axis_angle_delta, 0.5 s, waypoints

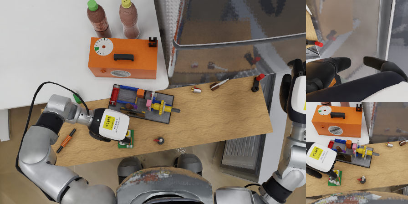R 318 -362 281, 80 -5 -60, 60 0 80, 23, tips -19 103 187, -19 139 195, -18 100 111, -38 101 108, -57 106 101. L 166 150 51, -37 0 -93, -16 -99 6, 43, tips 10 93 193, 12 152 198, 12 102 112, 31 108 109, 49 113 101. Camera 117 22 891, 21 -1 -98, -5 -100 0

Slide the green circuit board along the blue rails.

right position: 0.0 0.0 0.0; gripper: 2.7; thumb: 0.0 0.1 0.0; index: 0.0 0.0 0.0; middle: 0.0 0.0 0.0; ring: 0.0 0.0 0.0; little: 0.0 0.0 0.0
left position: 1.2 -0.4 0.5; rotation: -0.41 -0.52 0.75 2.9; gripper: 5.0; thumb: 0.0 0.1 0.0; index: 0.0 -0.1 0.0; middle: 0.0 0.0 0.0
